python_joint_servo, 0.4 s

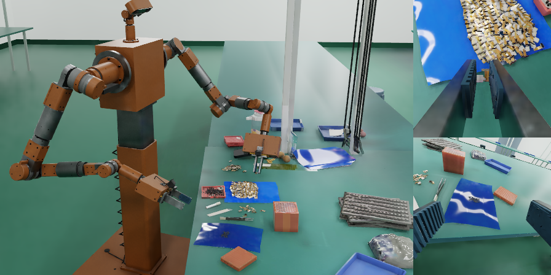R joints 69 -71 -85 -119 12 29 -9, 385 -379 116, 93 1 -36, 12 -95 28, 88. L joints -124 -78 136 -82 -58 75 49, 529 116 54, -1 -58 -82, -100 2 0, 13. Camera 943 -1679 875, -32 88 -34, 94 34 0
right.servo_j([1.208, -1.233, -1.481, -2.078, 0.216, 0.514, -0.159])
right.gripper.move(0.088)
left.servo_j([-2.170, -1.366, 2.377, -1.433, -1.019, 1.310, 0.864])
left.gripper.move(0.013)

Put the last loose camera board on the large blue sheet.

left.servo_j([-2.199, -1.530, 2.365, -1.261, -0.859, 1.212, 0.722])
left.gripper.move(0.008)
